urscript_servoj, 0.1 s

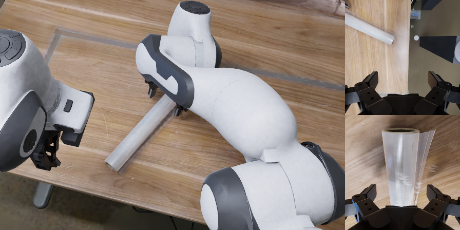R joints 18 52 12 -76 7 115 3, 582 114 35, -31 15 -94, -42 -91 0, 85. L joints 0 -40 0 -153 0 113 45, 333 255 294, -1 0 -100, -100 -2 1, 85. Camera 115 -26 1042, 40 10 -91, 24 -97 0
servoj([0.3184, 0.9125, 0.2104, -1.3348, 0.1241, 2.0114, 0.0565]) # right
rq_move(1) # right
servoj([0.0026, -0.6900, 0.0065, -2.6773, -0.0005, 1.9778, 0.7801]) # left
rq_move(0) # left

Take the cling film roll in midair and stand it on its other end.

servoj([0.3185, 0.9150, 0.2101, -1.3300, 0.1242, 2.0092, 0.0562]) # right
rq_move(121) # right
